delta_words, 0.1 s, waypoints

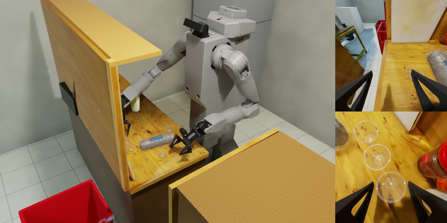R -313 1261 1582, 4 85 -53, -100 0 -7, 81. L 52 1188 1336, -77 38 -51, -55 0 84, 90. Camera 1292, 0 56 83, 100 0 0

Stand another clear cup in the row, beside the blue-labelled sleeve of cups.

R up 14 near 1 tipaway 0 open 8 L left 6 down 4 away 5 tipnear 1 cw 6 tipright 4 close 1
